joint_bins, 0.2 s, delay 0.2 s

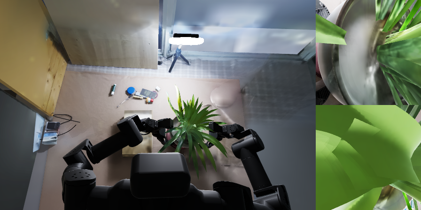R joints 5 -46 10 -101 -2 4 73, 342 -196 75, -1 72 -69, 100 0 -1, 99. L joints -27 27 -57 -109 3 45 -45, 342 -90 67, 1 -70 -71, -100 -3 2, 99. Camera 44 -1 1245, 37 1 -93, 6 -100 1

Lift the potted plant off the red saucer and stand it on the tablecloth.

140 122 117 130 123 118 130 229 128 118 123 126 126 138 133 229
